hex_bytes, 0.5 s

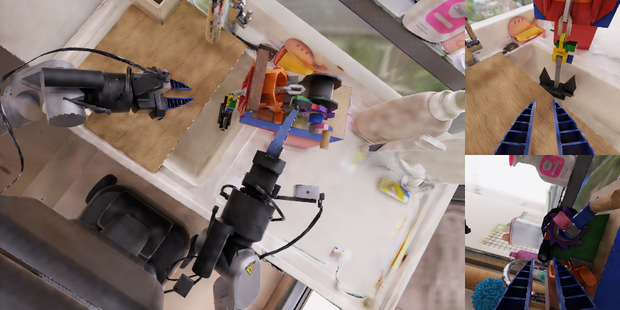R 184 468 111, 44 -9 89, 28 96 -4, 27. L -16 676 213, 87 47 17, 19 0 -98, 23. Camera 743, 15 98 8, 99 -15 0

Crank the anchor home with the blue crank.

8ED8BE68C82E7E875DA4B800800800800800800C57
